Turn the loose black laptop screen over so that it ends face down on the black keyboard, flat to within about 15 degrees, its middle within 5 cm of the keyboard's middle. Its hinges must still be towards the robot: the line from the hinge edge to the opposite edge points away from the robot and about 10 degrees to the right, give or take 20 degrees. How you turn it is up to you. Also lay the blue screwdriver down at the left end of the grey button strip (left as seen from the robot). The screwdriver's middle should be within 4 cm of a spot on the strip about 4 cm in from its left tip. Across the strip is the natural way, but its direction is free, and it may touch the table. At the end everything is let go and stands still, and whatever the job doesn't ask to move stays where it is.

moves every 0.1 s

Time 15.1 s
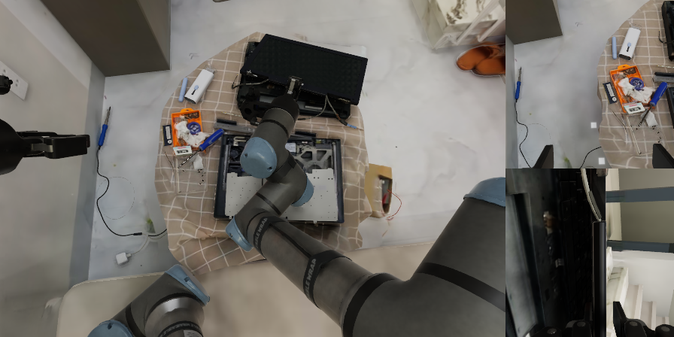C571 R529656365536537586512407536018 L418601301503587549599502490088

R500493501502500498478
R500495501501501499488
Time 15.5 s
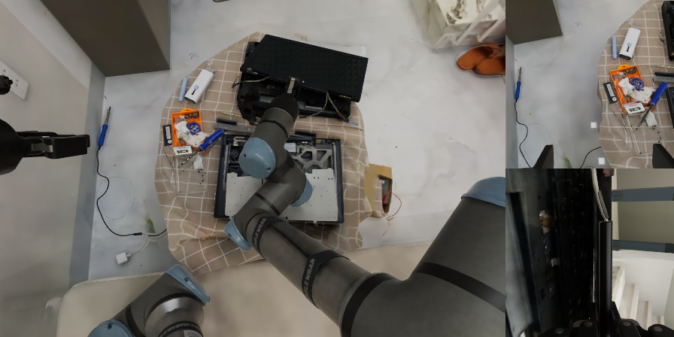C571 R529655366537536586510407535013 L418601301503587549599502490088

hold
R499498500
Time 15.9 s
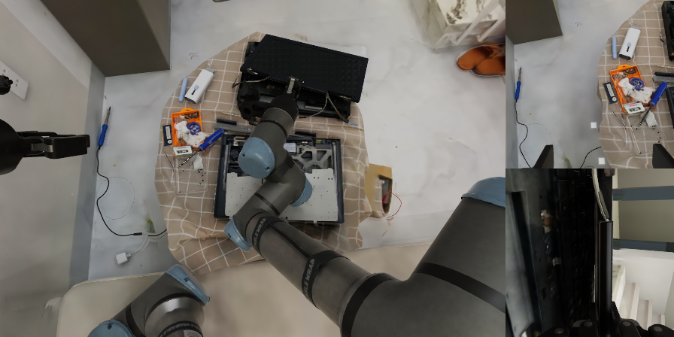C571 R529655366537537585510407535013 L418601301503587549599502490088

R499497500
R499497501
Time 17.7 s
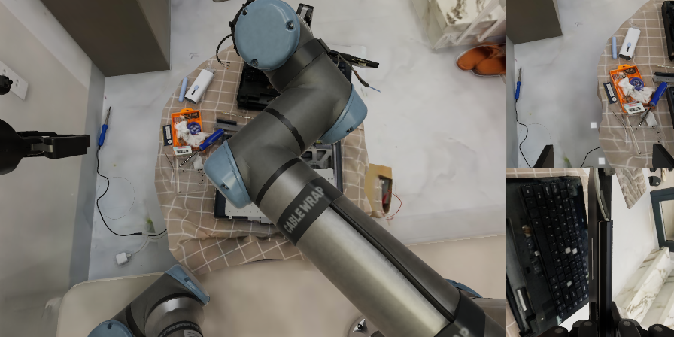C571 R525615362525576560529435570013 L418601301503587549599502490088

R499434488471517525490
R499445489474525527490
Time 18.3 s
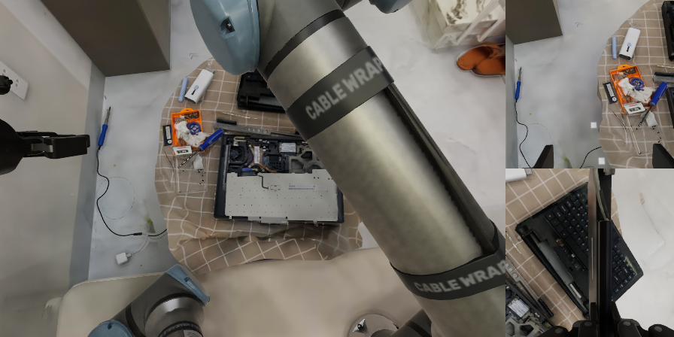C571 R525598359512595529571471564013 L418601301503587549599502490088

R500490498499558521490
R500494499502563520490
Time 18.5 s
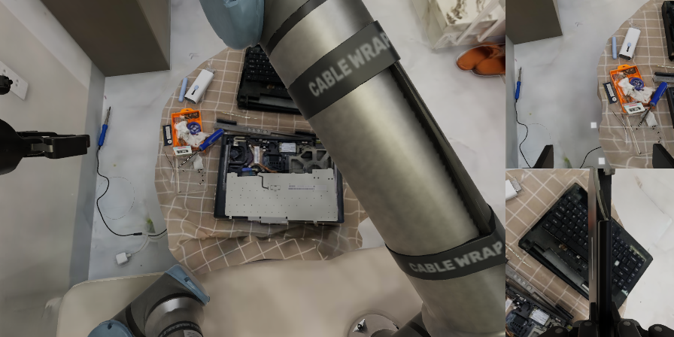C571 R525597359510596526587479545013 L418601301503587549599502490088

R500497500504566519490
R500498500506569519490
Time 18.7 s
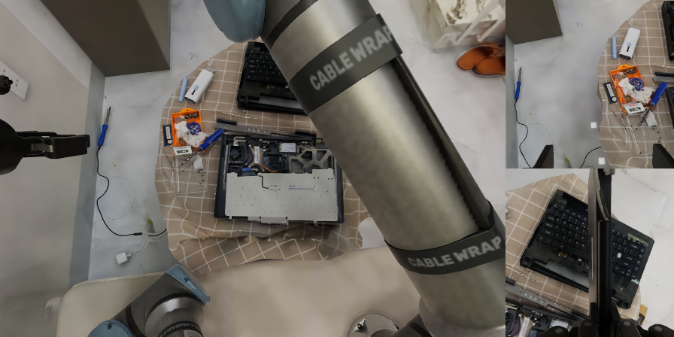C571 R525597358509597524597486520013 L418601301503587549599502490088

R500498500506571519490
R500498500507573519490
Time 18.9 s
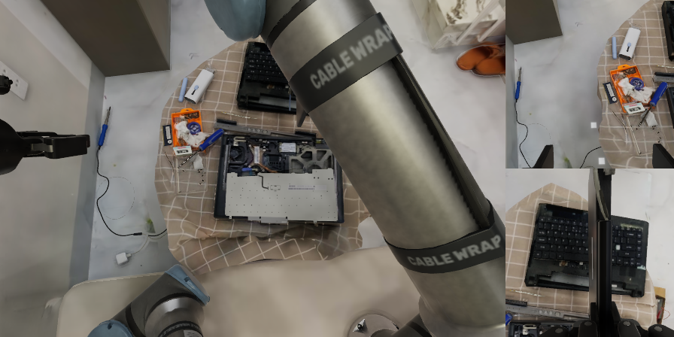C571 R524597358509597524599493490013 L418601301503587549599502490088

R500498500507574520490
R500498501507573520490
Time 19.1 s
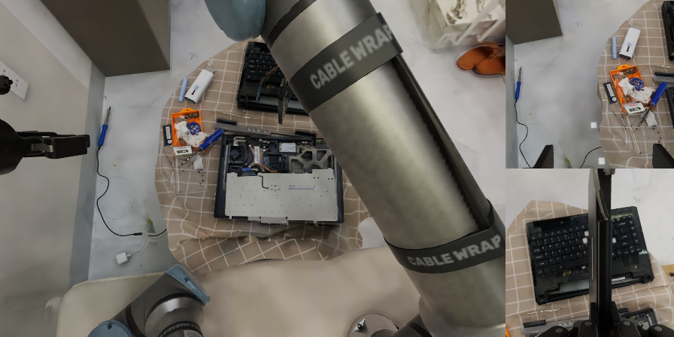C571 R524597358509597524592501460013 L418601301503587549599502490088

R500498501507573520490
R501498500507570519490
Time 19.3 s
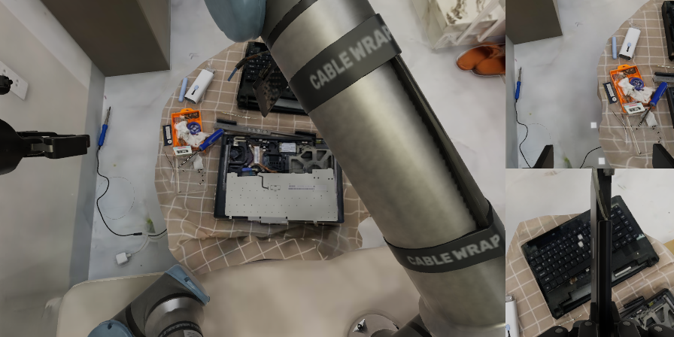C571 R524597359509597524575510435013 L418601301503587549599502490088

R501497500506569518490
R501497500507564517490
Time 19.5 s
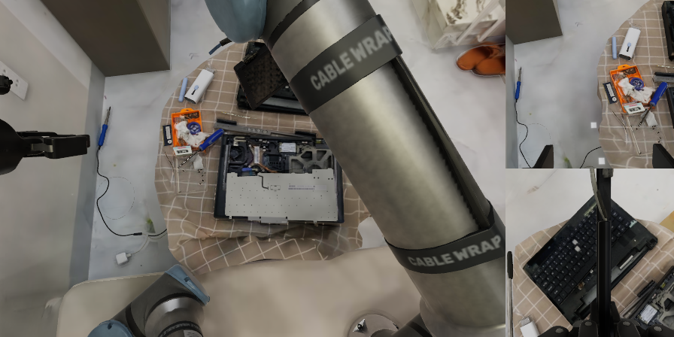C571 R524597359508597524552516416013 L418601301503587549599502490088

R501497500509561517490
R500503501514555515490
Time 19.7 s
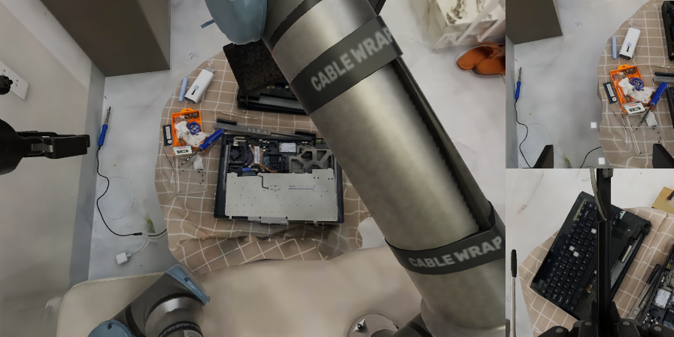C571 R525597359509596525528522406013 L418601301503587549599502490088

R500509502519550513490
R499520503526542511490
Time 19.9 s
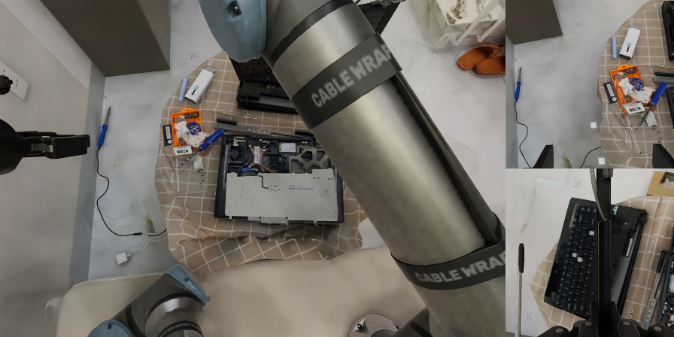C571 R524598359510595530506530405013 L418601301503587549599502490088

R499529504531536509490
R499540505536526506490
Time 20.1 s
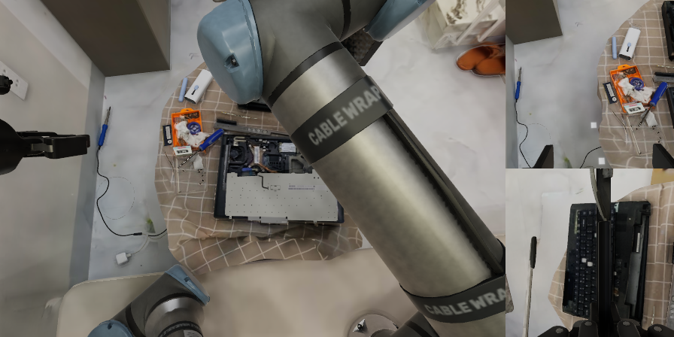C571 R524602360512591540490541409013 L418601301503587549599502490088

R499548505539519502490
R499556505541511498490
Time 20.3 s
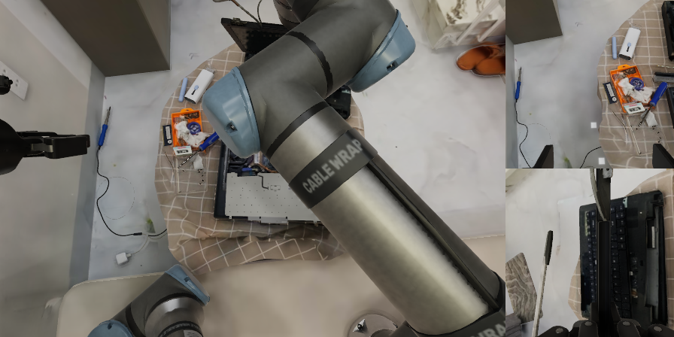C571 R524608361516584552482555418013 L418601301503587549599502490088

R499561505542506495490
R499564504541503493490
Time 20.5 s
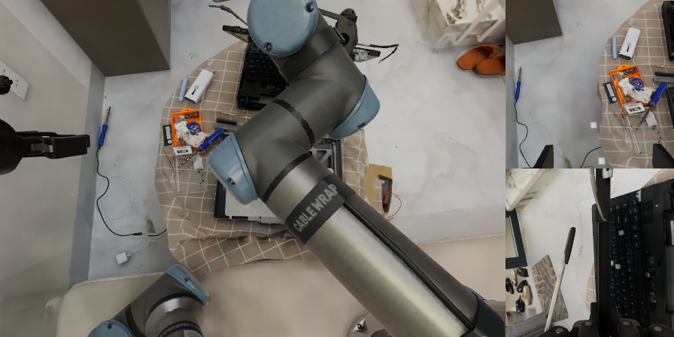C571 R523616362520573565481568429013 L418601301503587549599502490088

R500566504540501492490
R501565503537500492490
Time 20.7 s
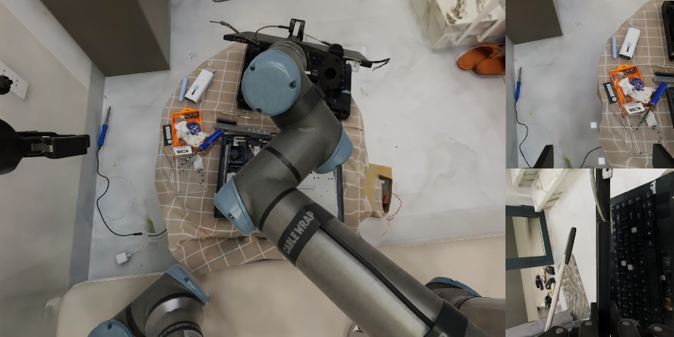C571 R523624363522560577484580442013 L418601301503587549599502490088

R501567502533500493490
R501565501526500494490
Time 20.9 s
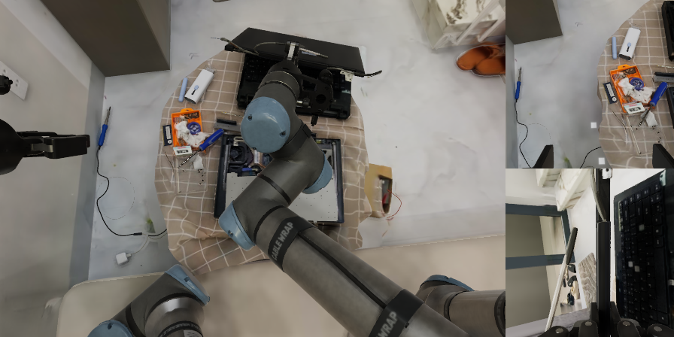C571 R522632364524548585487588454013 L418601301503587549599502490088

R501563500521501496490
R501557500514501497490
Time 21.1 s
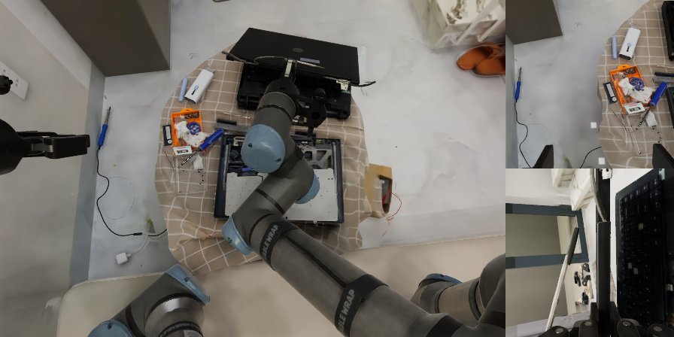C571 R522640364525539589489592462013 L418601301503587549599502490088

R501551500508501499490
R501540500505501500490
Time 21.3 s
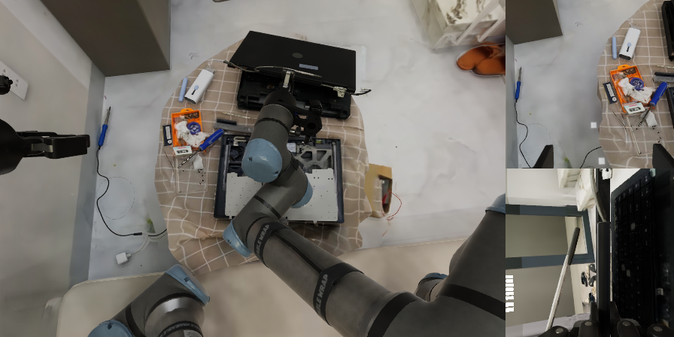C571 R522647364525535590489594466013 L418601301503587549599502490088

R501530500
R501520500
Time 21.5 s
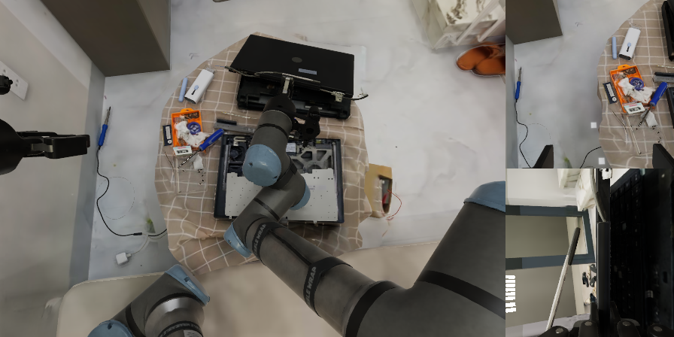C571 R522651364525534590489594467013 L418601301503587549599502490088

R500513500
R500508500
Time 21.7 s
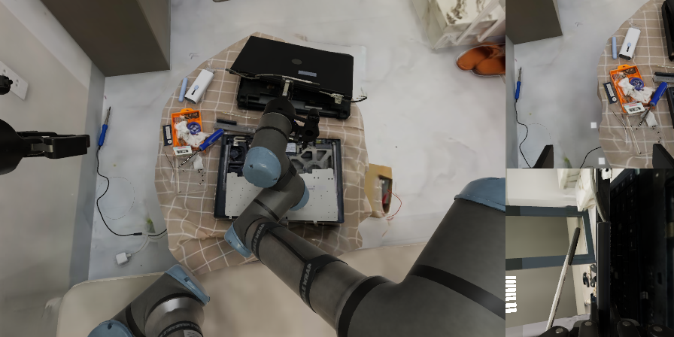C571 R522652364526534590489594468013 L418601301503587549599502490088

R500505500
R500503500
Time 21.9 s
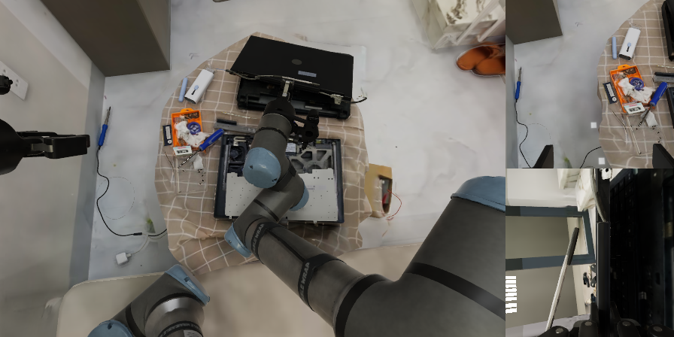C571 R522653364526534591489594468013 L418601301503587549599502490088

hold
hold
